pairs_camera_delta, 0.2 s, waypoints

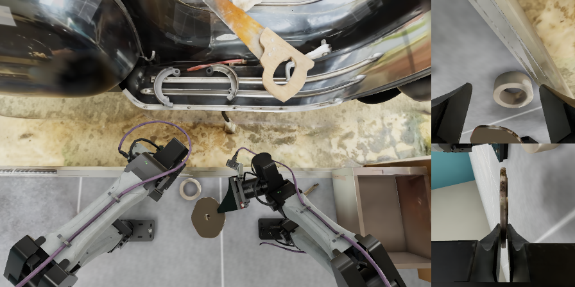R 18 206 703, -92 30 24, 29 13 95, 7. L -154 118 729, -18 11 98, 60 -77 20, 87. Camera 824, 4 -19 -98

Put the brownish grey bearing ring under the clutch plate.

R: position x=-28 y=-39 z=-8 rotation rx=+1.1 ry=-2.3 rz=+3.5 grip=-7 | L: position x=-27 y=-14 z=-30 rotation rx=-1.8 ry=+3.7 rz=-5.7 grip=+1
